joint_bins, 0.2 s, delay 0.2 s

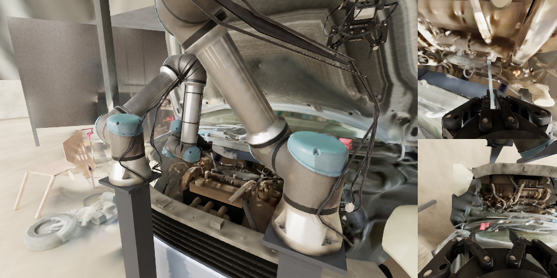R joints 45 -127 109 -94 -71 -41, 372 -362 427, 48 -1 -88, 0 100 -1, 88. L joints 72 -37 137 -242 -88 -25, 563 267 -47, 76 -21 -61, 0 95 -32, 11. Camera -471 -297 346, 84 47 -26, 49 -87 0

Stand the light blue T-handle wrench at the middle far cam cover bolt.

128 128 128 128 128 128 255 127 128 128 128 129 127 0
